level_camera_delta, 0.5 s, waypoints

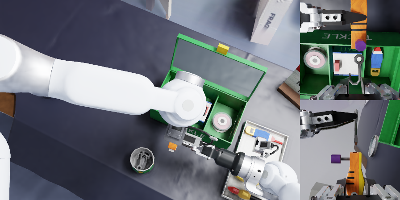R 75 891 249, -91 5 40, 15 97 21, 30. L 116 857 335, 17 93 34, -93 4 37, 20. Camera 1026, 0 92 38, 100 0 0

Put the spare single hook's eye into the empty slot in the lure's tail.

R500500500500500500488 L495504488500498499489
